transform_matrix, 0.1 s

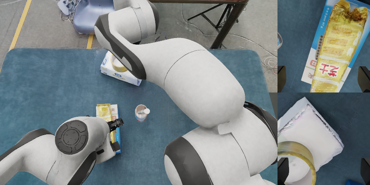R 670 -10 209, -10 -5 -99, -88 -46 11, 85. L 371 102 175, 24 -6 -97, -37 92 -15, 85. Camera 224 -14 883, 39 -1 -92, -4 -100 0
right matrix: 0.465 -0.880 -0.098 0.670 -0.885 -0.463 -0.046 -0.010 -0.005 0.108 -0.994 0.209; gripper: 0.085
left matrix: -0.897 -0.368 0.244 0.371 -0.394 0.917 -0.065 0.102 -0.200 -0.154 -0.968 0.175; gripper: 0.085

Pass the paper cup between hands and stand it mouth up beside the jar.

right matrix: 0.264 -0.956 -0.131 0.663 -0.961 -0.249 -0.119 -0.040 0.082 0.157 -0.984 0.197
left matrix: -0.888 -0.446 0.112 0.384 -0.459 0.854 -0.246 0.089 0.014 -0.270 -0.963 0.191
